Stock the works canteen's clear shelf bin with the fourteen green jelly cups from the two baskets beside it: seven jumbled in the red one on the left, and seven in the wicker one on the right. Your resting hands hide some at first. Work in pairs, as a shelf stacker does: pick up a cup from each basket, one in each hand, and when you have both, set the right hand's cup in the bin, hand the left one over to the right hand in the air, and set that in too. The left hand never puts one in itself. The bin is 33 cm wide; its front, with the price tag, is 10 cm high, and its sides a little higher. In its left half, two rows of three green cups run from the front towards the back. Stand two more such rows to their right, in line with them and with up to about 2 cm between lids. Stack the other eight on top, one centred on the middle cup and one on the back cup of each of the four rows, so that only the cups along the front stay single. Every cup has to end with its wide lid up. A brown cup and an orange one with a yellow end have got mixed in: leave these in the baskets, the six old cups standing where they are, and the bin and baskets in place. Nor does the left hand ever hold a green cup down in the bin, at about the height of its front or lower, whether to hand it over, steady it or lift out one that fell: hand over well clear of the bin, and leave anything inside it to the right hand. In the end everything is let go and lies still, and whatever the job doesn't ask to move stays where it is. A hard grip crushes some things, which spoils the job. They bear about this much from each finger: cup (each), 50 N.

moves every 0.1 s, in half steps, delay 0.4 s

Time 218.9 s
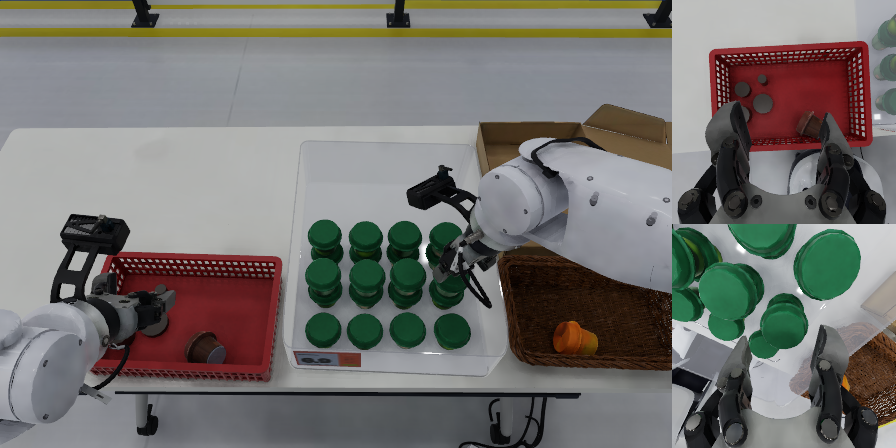C554 R542663346479596519584507554067e600577275 L430648328506574567600500491076e375571236

R485482488506508536500e545534459
R484480489507510538500e542536457
R483480487507512538500
R479476485506514536500
R478474483505514535500
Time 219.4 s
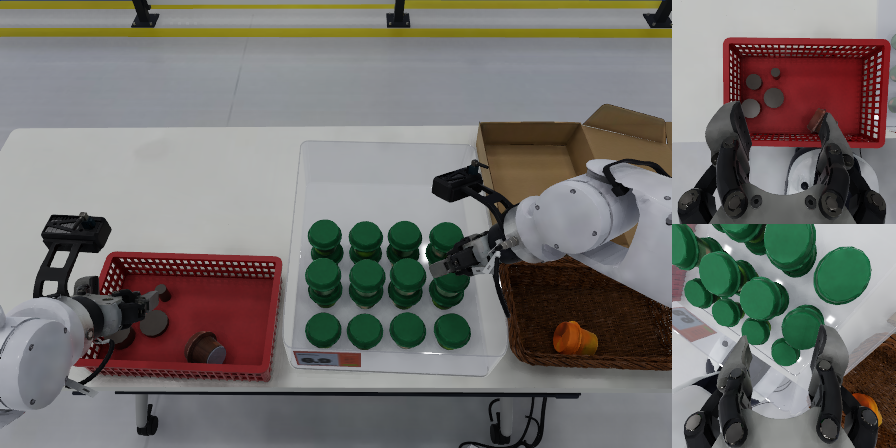C554 R539658345451583527581531550067e612581266 L426649328503576565600500496076e374571234

R473466479508518531500
R468462475509524525500
R462458470509526504500
R464460469509524487500
R467462478508512490500
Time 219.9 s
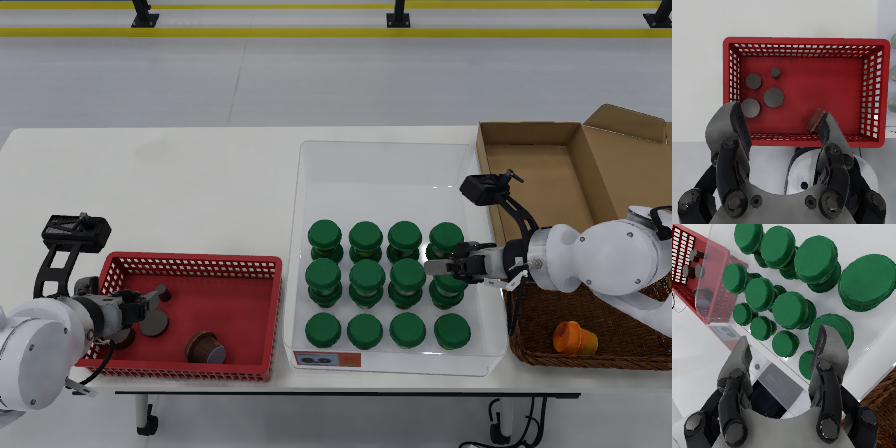C554 R534652342433562540574552542067e620586257 L426649328503576565600500496076e374571234

R479470485508508483500
R485474491508512471500
R479474490505506482500
R482478490504504481500e483498522
R491482494506508472500e476496529
